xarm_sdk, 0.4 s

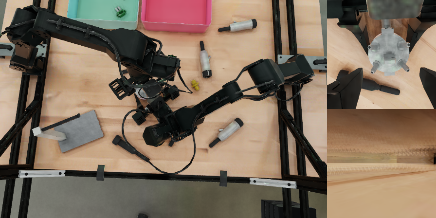R -77 54 27, 74 61 -28, -63 77 -1, 64. L -74 56 124, 0 -2 -100, -62 79 -1, 57. Camera -309 -16 884, 20 0 -98, 4 -100 0
right.set_servo_cartesian([-76.9, 53.9, 26.7, -177.8, 73.5, -138.5])
right.set_gripper_position(680)
left.set_servo_cartesian([-74.3, 55.8, 124.2, -179.4, -0.6, -141.9])
left.set_gripper_position(605)

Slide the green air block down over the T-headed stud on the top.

right.set_servo_cartesian([-76.9, 53.9, 26.7, -177.7, 73.4, -138.5])
right.set_gripper_position(241)
left.set_servo_cartesian([-70.5, 55.7, 123.9, -179.4, -0.6, -140.0])
left.set_gripper_position(616)
